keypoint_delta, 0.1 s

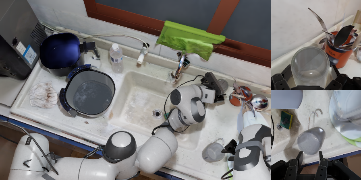R 396 1009 105, -31 95 9, 64 28 -72, 40. L 452 1118 463, 79 50 34, 39 1 -92, 88. Camera 1193, 0 93 37, 100 0 0

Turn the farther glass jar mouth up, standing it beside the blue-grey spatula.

R501469506471466530470490558 L504491503485499536517501462
